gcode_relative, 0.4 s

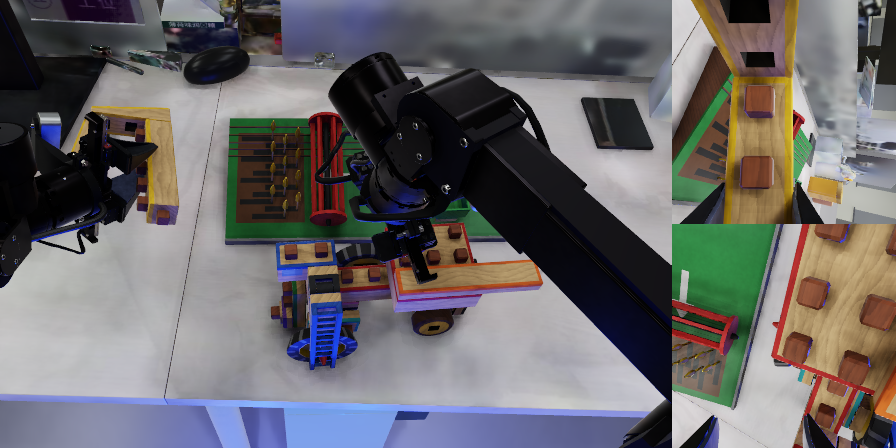R 374 -45 188, 36 7 -93, -85 -39 -36, 40. L 452 237 153, 80 -49 -35, 25 -25 93, 31. Camera -1 -2 701, 57 1 -82, 8 -100 4

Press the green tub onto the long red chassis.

T1 G91 G1 X51.1 Y-32.0 Z0.7 A-10.6 B-3.5 C23.9 S70.8
T2 G91 G1 X-76.6 Y-5.5 Z20.5 A-20.1 B2.0 C-5.5 S0.0
